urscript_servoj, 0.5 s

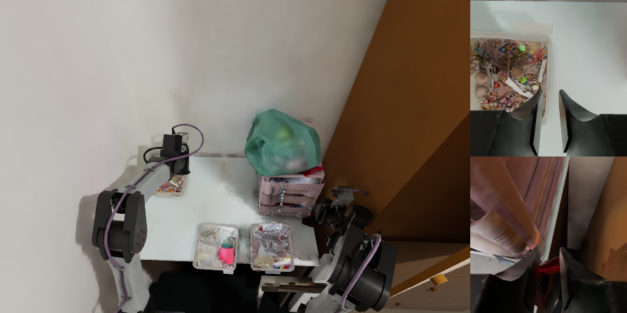R joints -31 97 31 44 -42 -7, 385 -332 72, 94 22 -28, 18 -97 -14, 24. L joints -5 113 86 -17 -5 -3, 517 198 111, 72 3 -69, 2 -100 -2, 19. Camera -92 -40 868, 67 3 -74, 4 -100 -1
servoj([-0.5383, 1.6950, 0.5414, 0.7672, -0.7267, -0.1245]) # right
rq_move(185) # right
servoj([-0.0888, 1.9662, 1.4956, -0.2952, -0.0908, -0.0608]) # left
rq_move(198) # left

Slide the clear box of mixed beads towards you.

servoj([-0.5156, 1.7471, 0.5924, 0.8010, -0.7104, -0.1220]) # right
rq_move(182) # right
servoj([-0.0597, 2.0379, 1.6041, -0.3640, -0.0255, -0.0173]) # left
rq_move(196) # left
